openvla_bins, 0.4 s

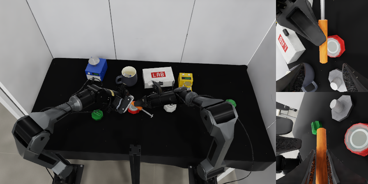R -1 57 1009, -88 19 43, 46 15 88, 15. L -60 39 979, 46 15 88, -50 86 11, 57. Camera 961, 0 -58 -81

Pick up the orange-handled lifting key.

128 128 127 129 128 128 2 129 129 130 128 128 128 136
